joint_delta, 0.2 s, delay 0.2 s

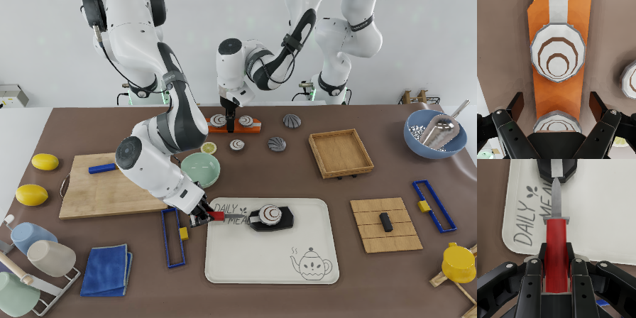R joints 24 31 -10 -89 35 123 -94, 660 -109 85, -2 43 -90, 100 6 1, 24. L joints -35 6 -30 -133 3 138 -151, 249 -41 18, -3 -1 -100, 100 -4 -3, 88. Camera 1044 -44 891, -58 3 -81, 3 100 1

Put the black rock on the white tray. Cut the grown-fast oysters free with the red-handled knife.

R500500500500500500500476 L498496502486528514479500
